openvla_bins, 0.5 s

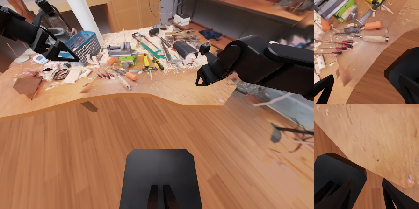R 196 -99 407, -13 24 96, 90 -37 22, 45. L -337 -197 361, 35 9 93, 75 58 -33, 99. Base. Camera 465, 0 -51 -86

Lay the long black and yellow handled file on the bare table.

128 128 128 128 128 128 116 128 128 128 128 128 128 253 148 132 127
